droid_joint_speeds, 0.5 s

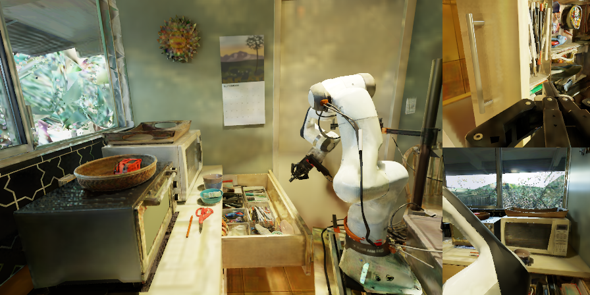R joints -47 18 -31 -124 60 114 -47, 267 -466 261, 64 24 -73, 69 23 68, 0. Camera 196 762 740, 37 -90 -22, -93 -37 -4

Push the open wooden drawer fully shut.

[-0.10, 0.34, 0.08, 0.17, 0.17, -0.01, -0.16, 1.00]
